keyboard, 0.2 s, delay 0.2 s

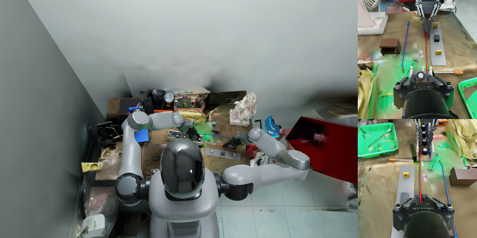R 295 1470 599, -56 82 11, 19 0 98, 8. L 121 1455 654, 58 81 -9, -16 1 -99, 25. Camera 1502, -2 87 49, 100 2 0

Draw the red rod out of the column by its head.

R> d22 s4 x8 L> x25
